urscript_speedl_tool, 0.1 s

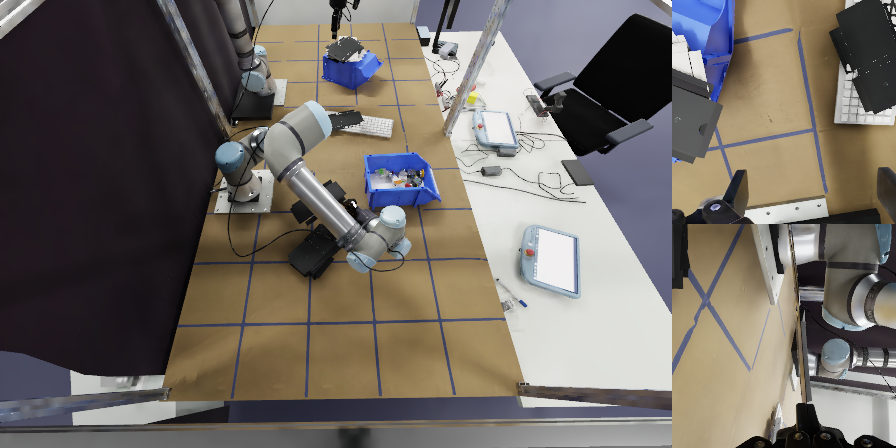R 15 871 598, -63 20 75, -21 -97 8, 1. L -8 649 1391, -9 100 3, -16 2 -99, 87. Camera 1018, -1 87 49, 100 1 0

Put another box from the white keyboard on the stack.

speedl(in_tool([0.167, -0.065, -0.124, 0.28, 0.52, 0.16]), a=5) # right
rq_move(254) # right
speedl(in_tool([0.000, 0.000, 0.000, 0.00, 0.00, 0.00]), a=5) # left
rq_move(2) # left
